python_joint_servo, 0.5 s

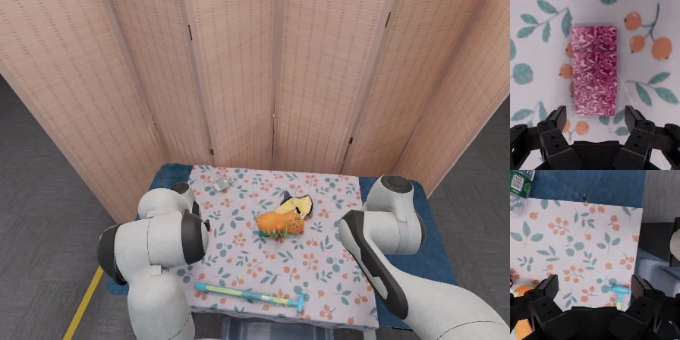R joints 0 -40 0 -153 0 113 46, 331 -254 301, -2 0 -100, -100 3 2, 85. L joints 7 21 4 -132 -3 153 146, 513 354 43, 0 0 -100, -4 100 0, 69. Camera -67 51 1134, 66 4 -75, 3 -100 -2
right.servo_j([-0.007, -0.695, -0.003, -2.673, -0.001, 1.965, 0.800])
right.gripper.move(0.085)
left.servo_j([0.129, 0.368, 0.066, -2.311, -0.045, 2.676, 2.548])
left.gripper.move(0.069)

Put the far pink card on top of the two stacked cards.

left.servo_j([0.128, 0.387, 0.064, -2.300, -0.046, 2.681, 2.543])
